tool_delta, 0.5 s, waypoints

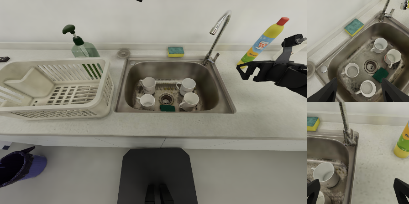R 407 278 336, -8 47 88, 100 0 9, 94. L -57 76 380, 50 71 50, 70 1 -71, 58. Base. Camera 413, 0 86 51, 100 0 0

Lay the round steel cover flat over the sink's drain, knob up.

R500500500500500500501 L500500500500500500499 B501475500
